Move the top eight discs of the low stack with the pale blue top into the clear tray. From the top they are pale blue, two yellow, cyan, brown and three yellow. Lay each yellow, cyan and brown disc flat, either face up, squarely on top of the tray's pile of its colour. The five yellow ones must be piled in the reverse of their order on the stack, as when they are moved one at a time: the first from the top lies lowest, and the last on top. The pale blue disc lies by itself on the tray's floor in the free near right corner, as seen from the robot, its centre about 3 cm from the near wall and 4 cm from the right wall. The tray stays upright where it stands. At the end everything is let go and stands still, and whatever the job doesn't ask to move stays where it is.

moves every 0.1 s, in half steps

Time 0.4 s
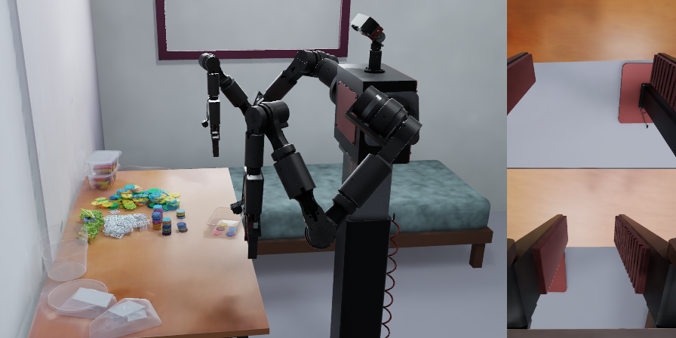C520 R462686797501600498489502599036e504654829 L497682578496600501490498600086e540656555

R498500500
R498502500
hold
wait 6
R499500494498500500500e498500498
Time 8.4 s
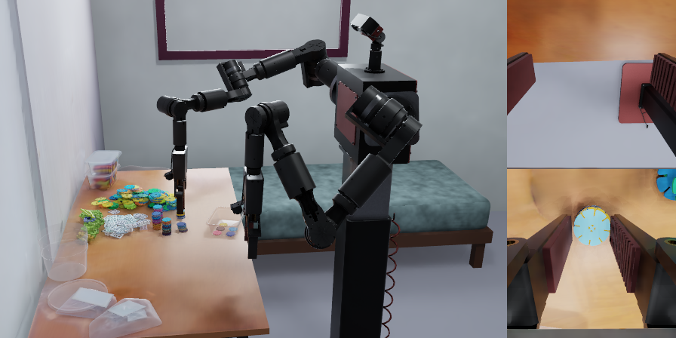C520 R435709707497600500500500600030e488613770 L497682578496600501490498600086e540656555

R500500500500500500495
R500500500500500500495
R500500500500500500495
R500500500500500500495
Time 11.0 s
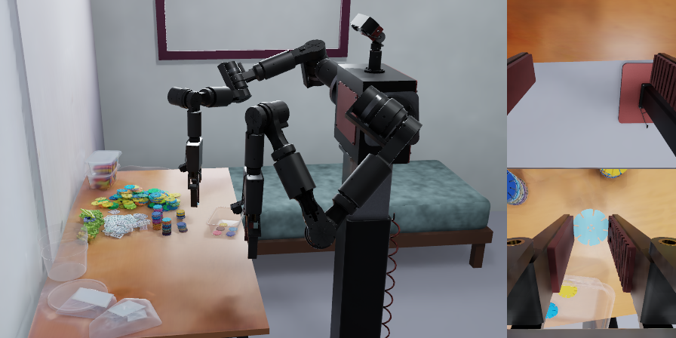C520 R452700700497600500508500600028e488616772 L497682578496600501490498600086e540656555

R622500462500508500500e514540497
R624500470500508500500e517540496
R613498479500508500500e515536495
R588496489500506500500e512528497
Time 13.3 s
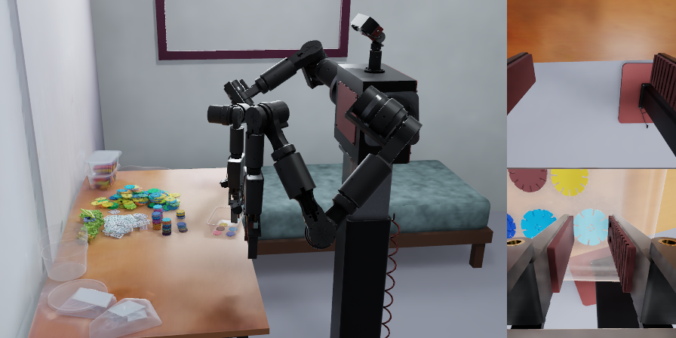C520 R484711693498600500517500599028e494631771 L497682578496600501490498600086e540656555

R502510500
R502508500
R500506500
R500504500
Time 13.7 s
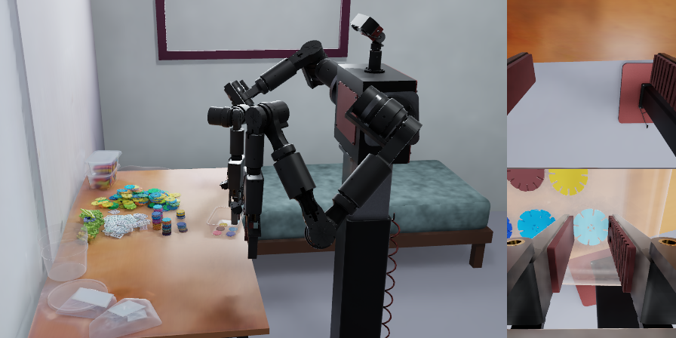C520 R484713693498600500517500599028e495632772 L497682578496600501490498600086e540656555

hold
hold
R500502500500500500514
R500502500500500500511
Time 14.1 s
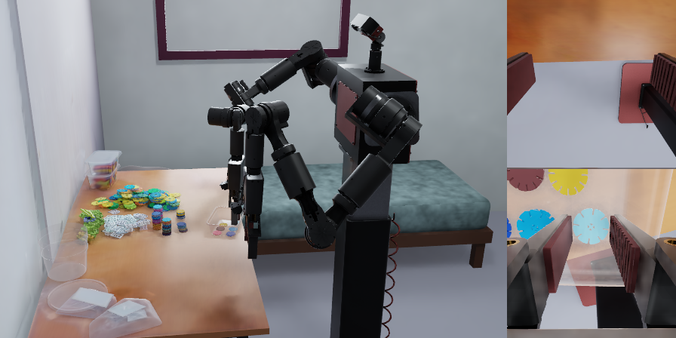C520 R484713693498600501517500599034e495632772 L497682578496600501490498600086e540656555

R500500500500500500507
hold
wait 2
R500492500
R500482500
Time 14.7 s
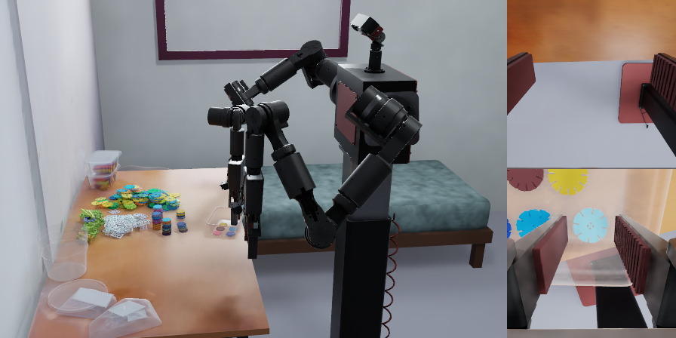C520 R484713693497600501516500599038e495632771 L497682578496600501490498600086e540656555

R498476500
R498472500
R498470502
R498470500
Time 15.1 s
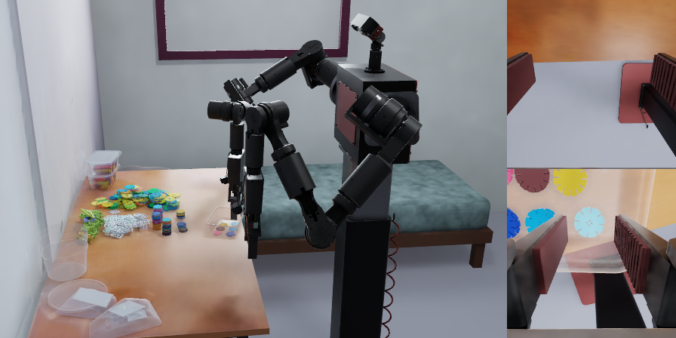C520 R484707693497600501516500599038e494630771 L497682578496600501490498600086e540656555

R498470500
R498472500
R496472500
R492472501
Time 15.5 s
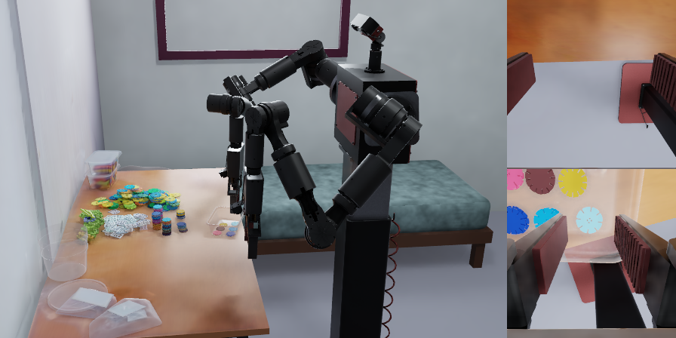C520 R483701694497600501516500599038e493627771 L497682578496600501490498600086e540656555

R490470501
R492472501
R492472501
R492472503
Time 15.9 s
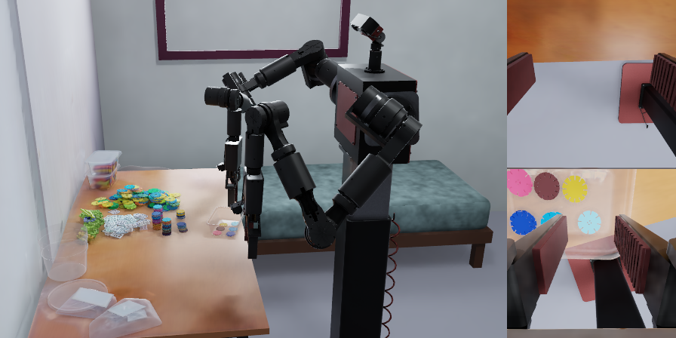C520 R482696694497600501517500599038e492624770 L497682578496600501490498600086e540656555

R496480502
R498492500
hold
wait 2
R492502499e500500502
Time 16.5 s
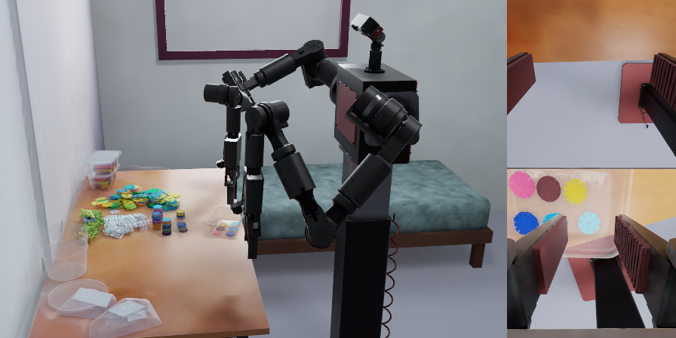C520 R481694694497600501517500599038e491623770 L497682578496600501490498600086e540656555

R472506499500498500500e498494502
R448514501500494498500e494488501
R423518504498494498500e492482503
R404522513498494500500e492478503
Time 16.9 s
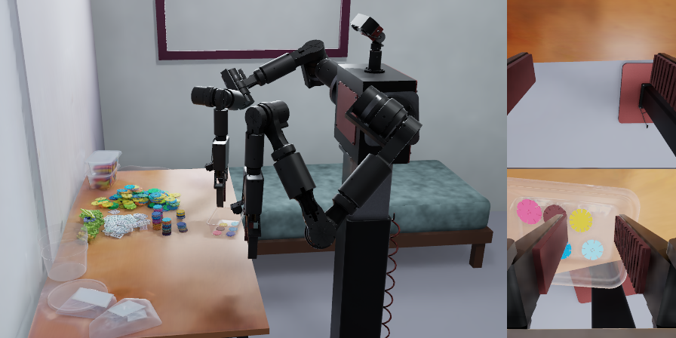C520 R469697694499600500510500599038e490620770 L497682578496600501490498600086e540656555

R391524521500492500500e492474501
R388524533500492500500e492472497
R389524541500494500500e492472501
R401522546502494502500e492474499
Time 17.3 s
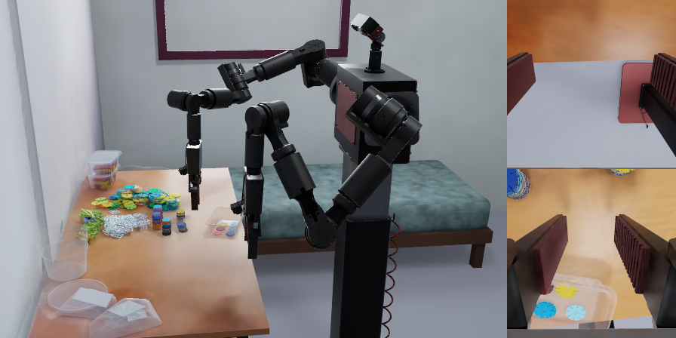C520 R447702701498600500502501600038e488615771 L497682578496600501490498600086e540656555

R417518546502496502500e494478499
R438514538500496502500e496484502
R461508526e496490502
R485504513e500494500
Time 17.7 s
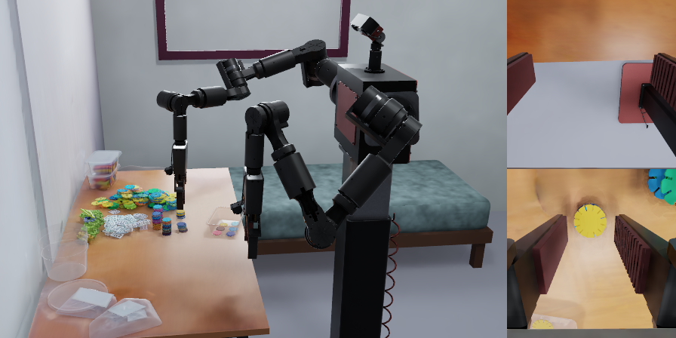C520 R435705708497600500499500600038e487612772 L497682578496600501490498600086e540656555

hold
hold
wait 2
R500504500
R500508500
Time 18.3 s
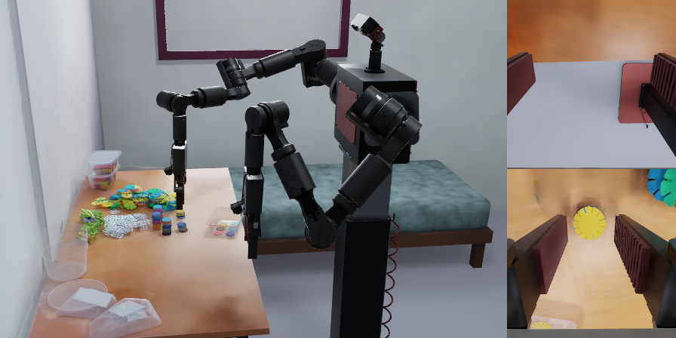C520 R435705708497600500499500600038e487612772 L497682578496600501490498600086e540656555

R500508500
R500508500
R500508500
R500506500
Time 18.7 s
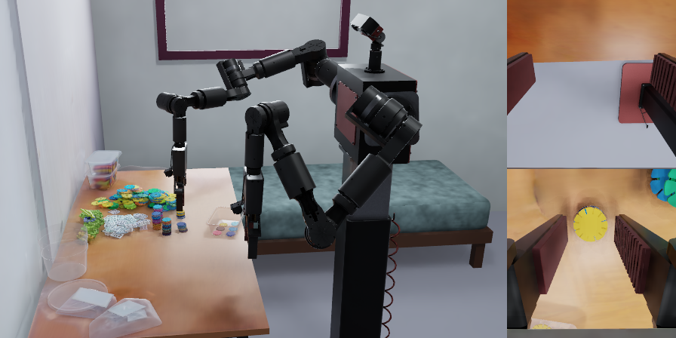C520 R435706708497600499500501600038e487613771 L497682578496600501490498600086e540656555

R502504500
R500504500
R500504500
R500504500
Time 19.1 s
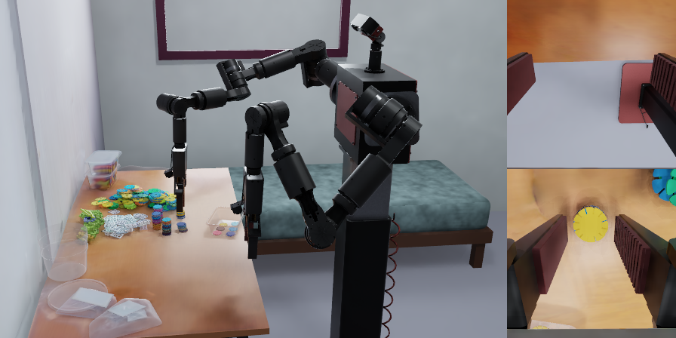C520 R435707708497600499500501600038e487613771 L497682578496600501490498600086e540656555

R500506500
R500506500
R502506500
R500504500
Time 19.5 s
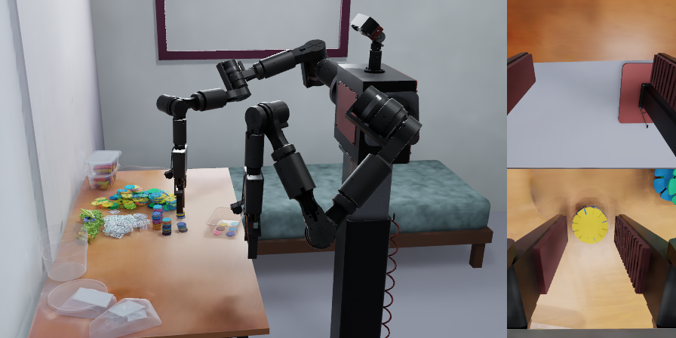C520 R435708708497600499500501600038e487613771 L497682578496600501490498600086e540656555

R500504500
R500506500
R500506500
hold
